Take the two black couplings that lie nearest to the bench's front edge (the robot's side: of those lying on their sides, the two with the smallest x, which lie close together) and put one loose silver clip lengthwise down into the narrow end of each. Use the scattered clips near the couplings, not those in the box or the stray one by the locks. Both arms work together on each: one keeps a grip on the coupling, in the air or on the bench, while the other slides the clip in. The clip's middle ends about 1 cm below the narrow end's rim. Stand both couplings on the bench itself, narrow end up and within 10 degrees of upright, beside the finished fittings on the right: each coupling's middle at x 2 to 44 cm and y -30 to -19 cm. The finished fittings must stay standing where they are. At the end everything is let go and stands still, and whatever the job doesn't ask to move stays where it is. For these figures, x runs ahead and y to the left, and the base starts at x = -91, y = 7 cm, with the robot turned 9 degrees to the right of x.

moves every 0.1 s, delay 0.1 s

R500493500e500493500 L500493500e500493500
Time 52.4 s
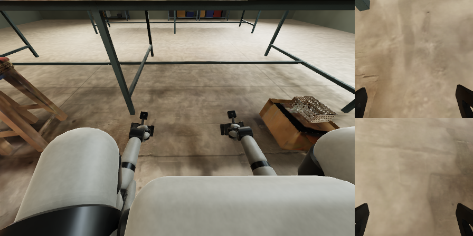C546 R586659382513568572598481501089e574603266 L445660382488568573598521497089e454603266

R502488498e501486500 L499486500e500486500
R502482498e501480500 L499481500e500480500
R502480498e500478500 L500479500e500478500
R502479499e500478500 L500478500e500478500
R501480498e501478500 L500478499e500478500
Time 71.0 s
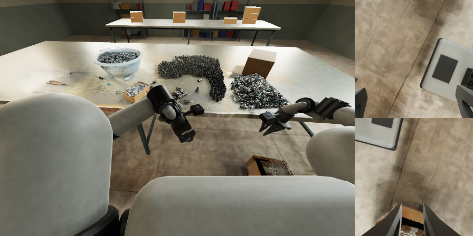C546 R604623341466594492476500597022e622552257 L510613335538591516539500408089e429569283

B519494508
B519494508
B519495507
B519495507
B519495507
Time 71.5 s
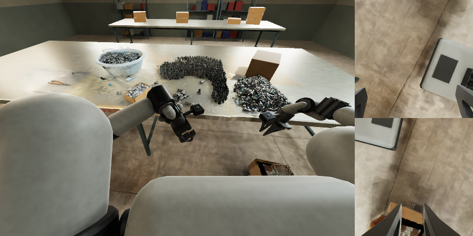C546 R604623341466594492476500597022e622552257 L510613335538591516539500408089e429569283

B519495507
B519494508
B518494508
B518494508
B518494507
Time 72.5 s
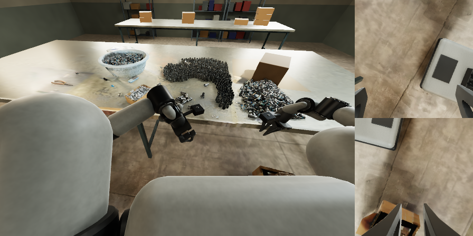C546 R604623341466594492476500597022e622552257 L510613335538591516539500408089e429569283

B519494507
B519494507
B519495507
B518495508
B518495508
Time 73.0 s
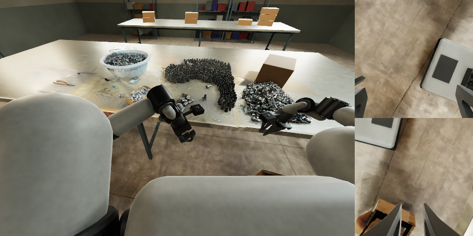C546 R604623341466594492476500597022e622552257 L510613335538591516539500408089e429569283

B518494508
B519494507
B519494507
B519494507
B519494508
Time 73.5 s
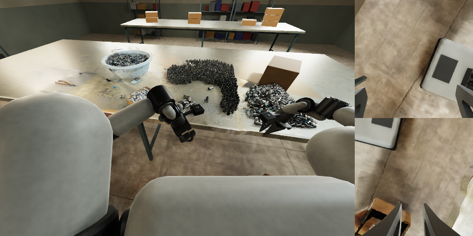C546 R604623341466594492476500597022e622552257 L510613335538591516539500408089e429569283

B519494508
B519495508
B518495507
B518495507
B518494507
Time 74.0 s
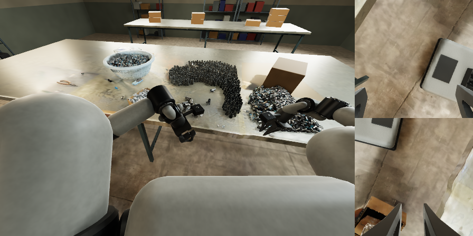C546 R604623341466594492476500597022e622552257 L510613335538591516539500408089e429569283

B519494508
B519494508
B519494507
B519495507
B518495507
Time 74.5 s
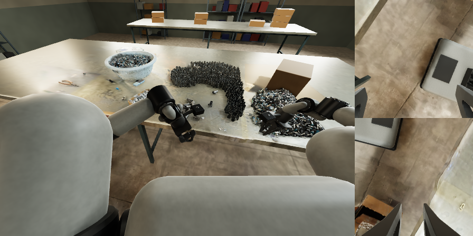C546 R604623341466594492476500597022e622552257 L510613335538591516539500408089e429569283

B518495508
B518495508
B519494507
B519494507
B519494507
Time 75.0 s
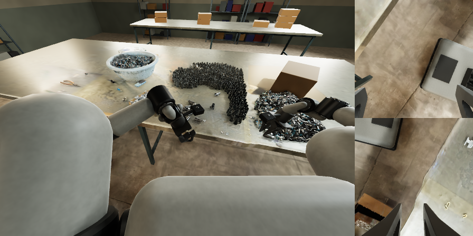C546 R604623341466594492476500597022e622552257 L510613335538591516539500408089e429569283

B519494508
B519494508
B519494508
B518495508
B518495507
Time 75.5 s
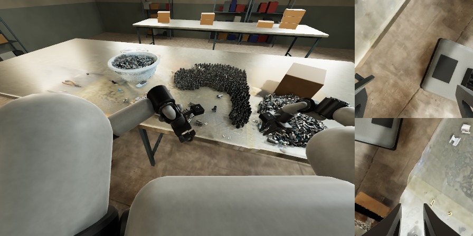C546 R604623341466594492476500597022e622552257 L510613335538591516539500408089e429569283

B518495507
B519495507
B519495507
B519495508
B519495508
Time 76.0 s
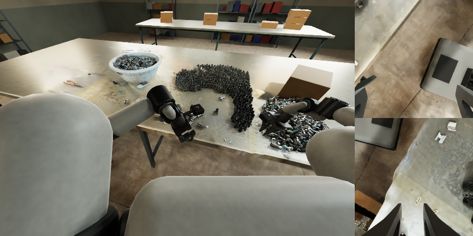C546 R604623341466594492476500597022e622552257 L510613335538591516539500408089e429569283

B519495508
B519495507
B519495507
B519495507
B519496508
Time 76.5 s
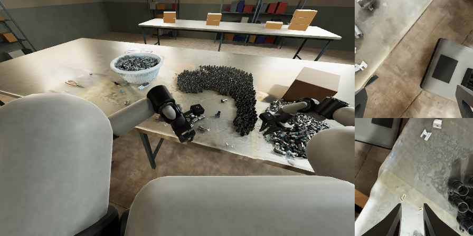C546 R604623341466594492476500597022e622552257 L510613335538591516539500408089e429569283

B519496508
B519496508
B519495508
B519495507
B519495507
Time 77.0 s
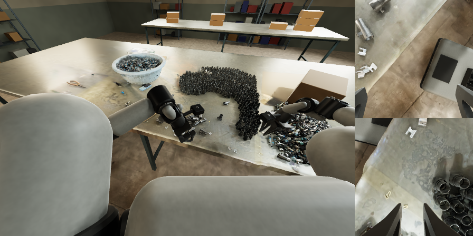C546 R604623341466594492476500597022e622552257 L510613335538591516539500408089e429569283

B519496507
B519496508
B519496508
B519495508
B519495507
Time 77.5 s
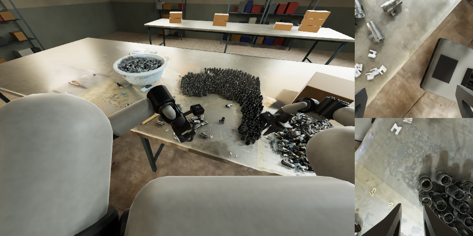C546 R604623341466594492476500597022e622552257 L510613335538591516539500408089e429569283

B519495507
B519495507
B519496507
B519496508
B519496508
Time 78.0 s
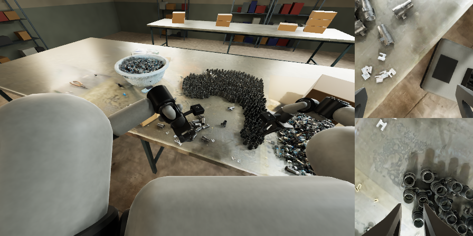C546 R604623341466594492476500597022e622552257 L510613335538591516539500408089e429569283

B519495508
B519495508
B519495507
B519495507
B519496507
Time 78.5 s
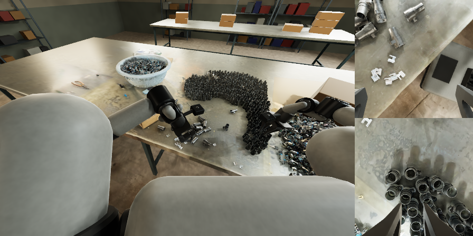C546 R604623341466594492476500597022e622552257 L510613335538591516539500408089e429569283

B519496507
B519496508
B519495508
B514496505
B509498503
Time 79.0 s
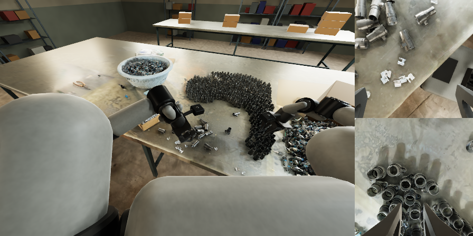C546 R604623341466594492476500597022e622552257 L510613335538591516539500408089e429569283

hold
hold
hold
hold
L512505499498509505460
L524512499496518509460
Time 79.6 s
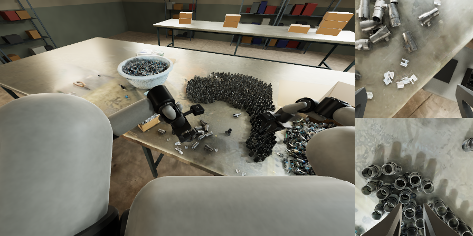C546 R604623341466594492476500597022e622552257 L511614335537592514537499407082e431567285

L539513503498528514460
L547513508501534517477
L553516505502537519493
L555516504504537518500
L553519501506536517500
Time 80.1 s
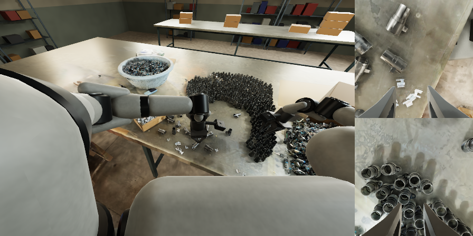C546 R604623341466594492476500597022e622552257 L528627335510599497487498401031e453547303

L549523498507535516500
L538523497507529513500
L530522496507525510500
L516519497504514506500
L505517497500504502500
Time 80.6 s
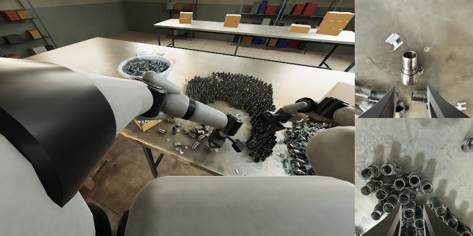C546 R604623341466594492476500597022e622552257 L545640335486598511440500420031e482543307

L502513497
L500511497
L502506497
L504502496
L503501497
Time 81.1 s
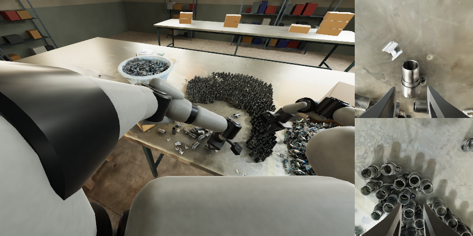C546 R604623341466594492476500597022e622552257 L544644336485598510441499420031e484546307

L503500497
L503501497
L503500497
L503500497
L502499499
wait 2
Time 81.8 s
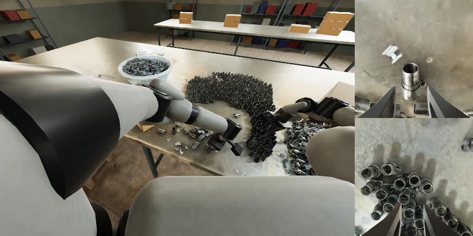C546 R604623341466594492476500597022e622552257 L545644335486598510440499420031e484546307

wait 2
L500505500
L499510501
L498511500
L499505501
L500504501
